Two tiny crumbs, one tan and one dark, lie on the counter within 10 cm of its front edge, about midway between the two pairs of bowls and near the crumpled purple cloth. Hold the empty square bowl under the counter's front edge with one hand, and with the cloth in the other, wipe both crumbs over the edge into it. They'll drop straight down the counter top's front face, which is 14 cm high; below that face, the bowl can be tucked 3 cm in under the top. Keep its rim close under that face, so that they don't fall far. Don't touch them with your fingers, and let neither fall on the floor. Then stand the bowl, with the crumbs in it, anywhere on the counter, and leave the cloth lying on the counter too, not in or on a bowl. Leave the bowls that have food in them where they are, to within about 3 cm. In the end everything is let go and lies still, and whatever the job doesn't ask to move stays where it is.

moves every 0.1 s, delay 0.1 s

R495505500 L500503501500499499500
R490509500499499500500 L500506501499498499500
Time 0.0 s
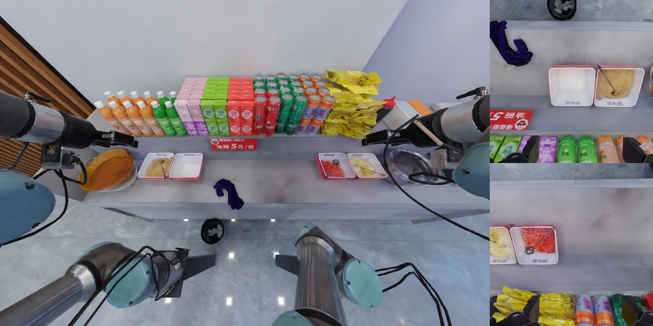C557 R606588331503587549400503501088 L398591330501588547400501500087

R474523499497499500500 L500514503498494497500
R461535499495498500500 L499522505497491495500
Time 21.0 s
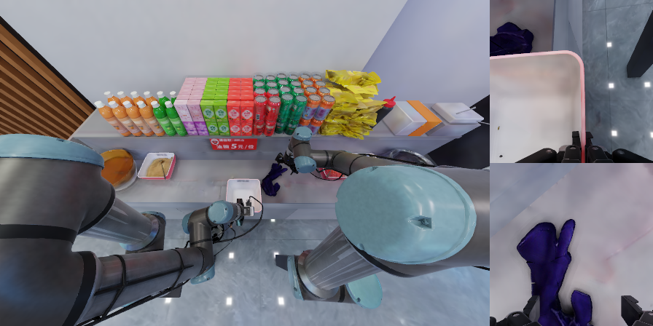C557 R562685359500600500577500437087 L495696306525594522501522402006

R512485487 L469501573
R508492492 L474503560
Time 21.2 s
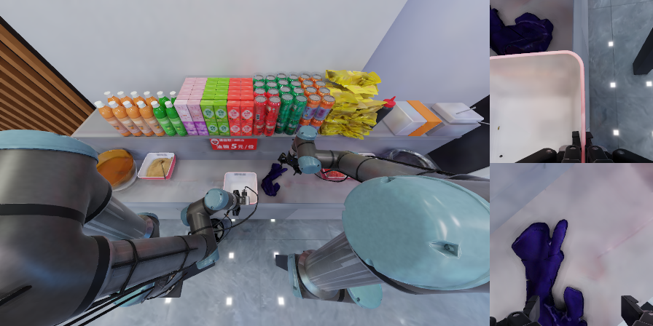C557 R564682357500600500577500437087 L490696316525594522501522403006

R504496495 L481508544
R503498497 L487513531
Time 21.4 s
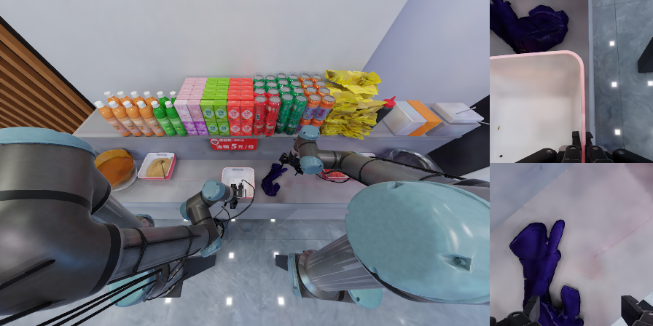C557 R564681356500600500577500437087 L487697323525594522501522402006

R502499498 L493517519
R501500498 L496520511
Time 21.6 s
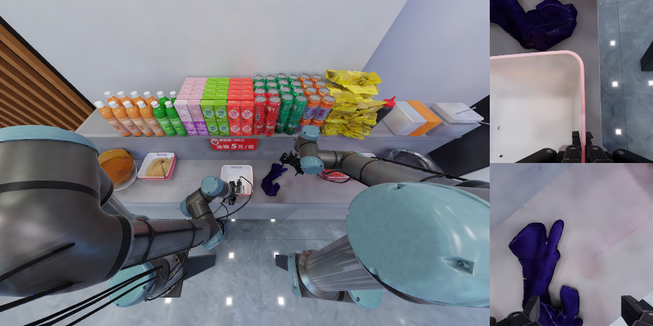C557 R564681356500600500577500437087 L486699326525594522501522403006

L499520506
L500519503
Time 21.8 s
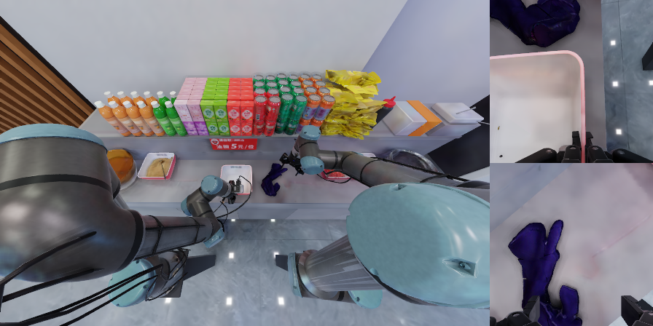C557 R565681356500600500577500437087 L485701327525594522501522402006

L501513502
L501508501
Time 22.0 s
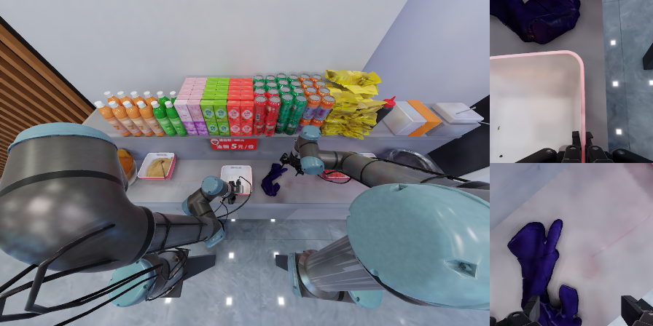C557 R565681355500600500577500437087 L485704327525594522501522403006

L501504501
L501502501
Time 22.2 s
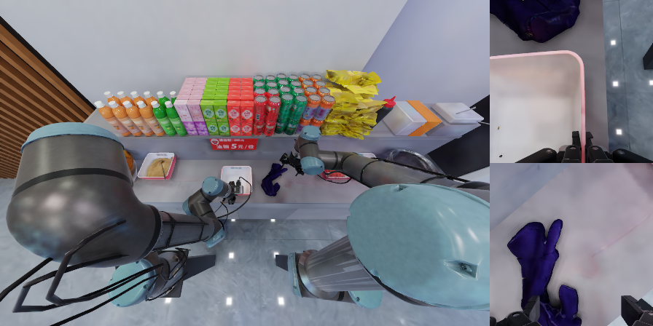C557 R565681355500600500577500437087 L485704327525594522501522403006

hold
L500500500500500499529
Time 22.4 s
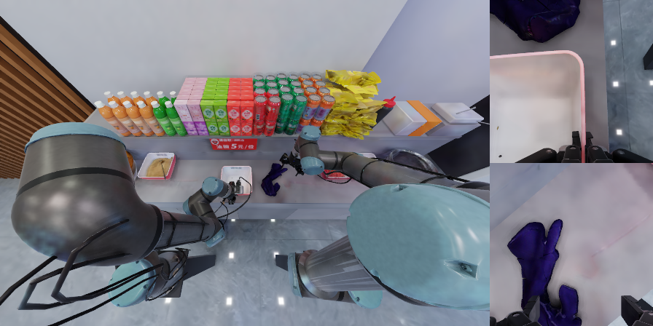C557 R565681355500600500577500437087 L485705327525594522501522403006

L500499500500500499529
L500499500500500499529
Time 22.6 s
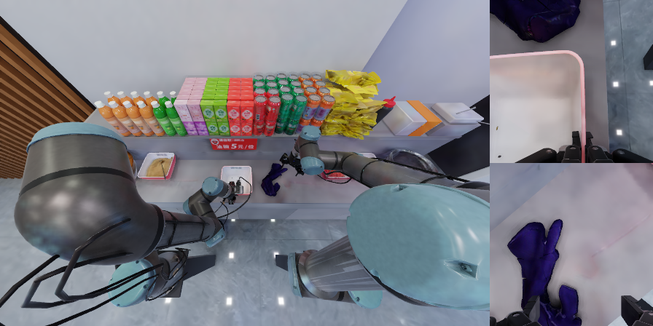C557 R565681355500600500577500437087 L486705327525594522501522403006

L500499500500500500529
L497494498500500500518
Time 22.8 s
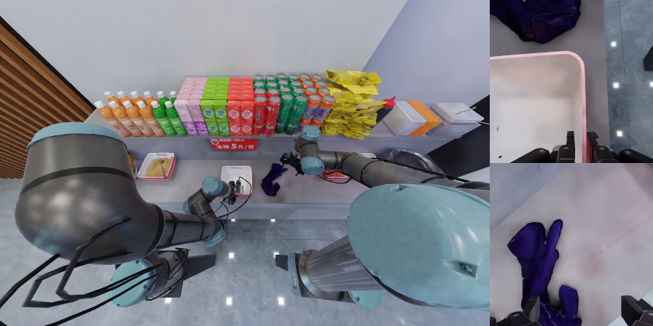C557 R565681355500600500577500437087 L486704328526594522501522403032

L496488496
L491471493
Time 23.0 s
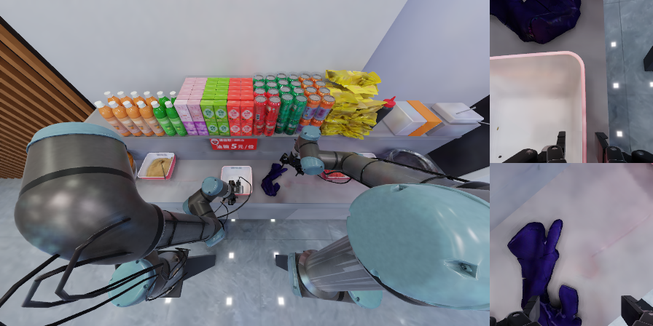C557 R565681355500600500577500437087 L485704327526594522501522403035

L487456490
L478440492
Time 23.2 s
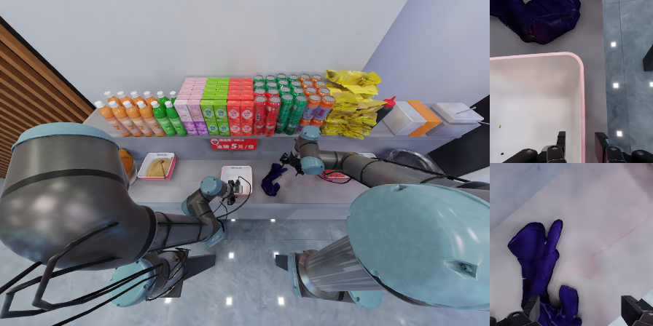C557 R565681355500600500577500436087 L484700327526594522501522403035

L471430494
L465426499
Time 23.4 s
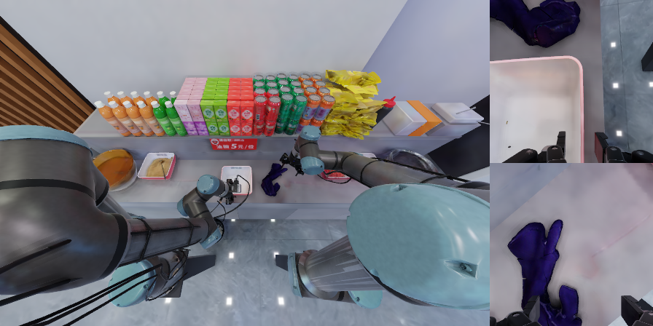C557 R565681355500600500577500437087 L482693326526594522501522403035

L460425503
L463433505
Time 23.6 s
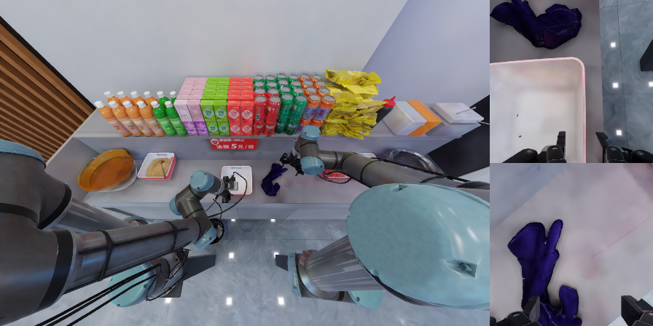C557 R565681355500600500577500437087 L477684326526594522501522403035

L466440506
L474454505
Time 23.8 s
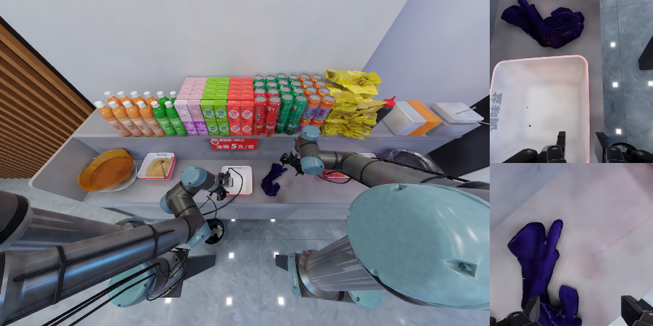C557 R565681355500600500577500437087 L473676326526594522501522403035

L480465504
L488478502
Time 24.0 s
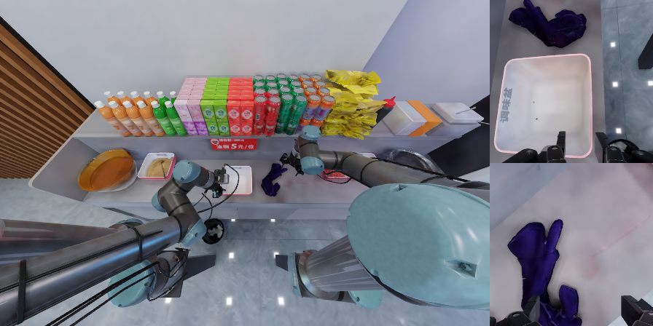C557 R565681355500600500577500437087 L470670327526594522501522403035

L493487501
L496493501
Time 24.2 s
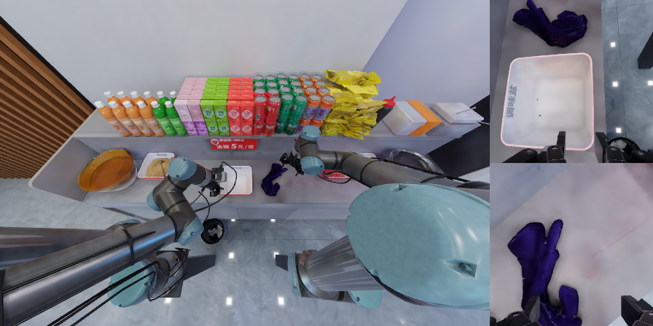C557 R565681355500600500577500437087 L468668327526594522501522403035

L498496501
L499497501
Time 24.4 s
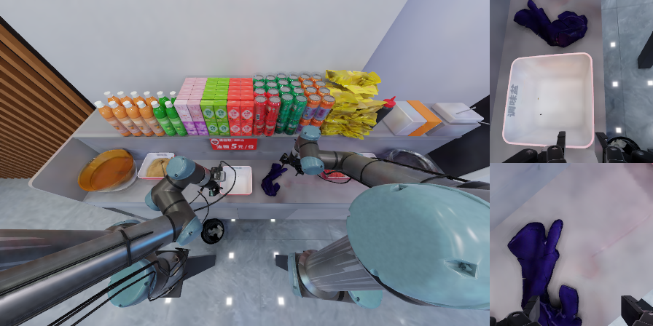C557 R565681355500600500577500437087 L468667327526594522501522403035

L500498500
hold
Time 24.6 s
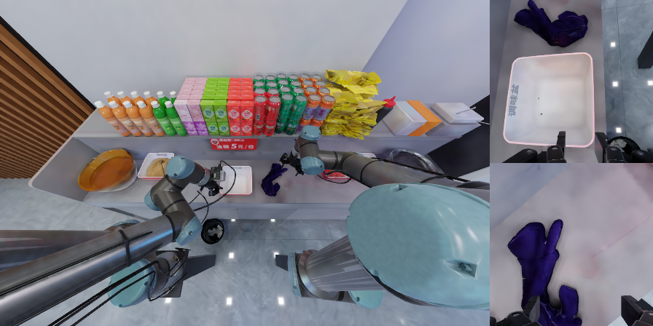C557 R565681355500600500577500437087 L468667327526594522501522403035

hold
hold
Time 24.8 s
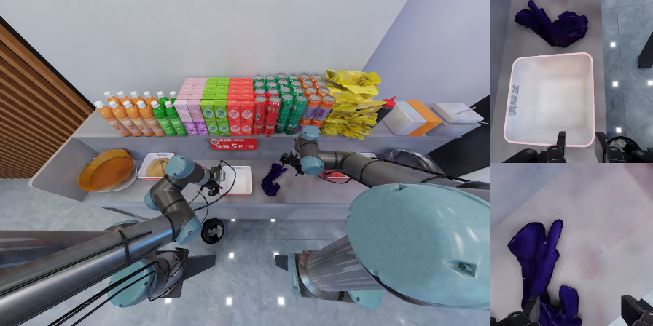C557 R565681355500600500577500437087 L468667327526594522501522403035

hold
hold
